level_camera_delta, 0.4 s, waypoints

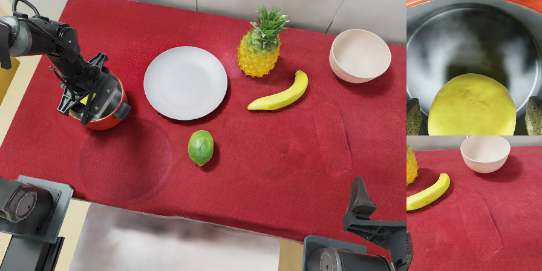R 288 444 67, 20 49 85, 97 -1 -22, 100. L -268 647 331, -2 100 0, -43 -1 -90, 73. Camera 701, 0 94 34, 100 0 0

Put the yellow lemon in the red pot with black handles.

R500500500 L501409500501500499527
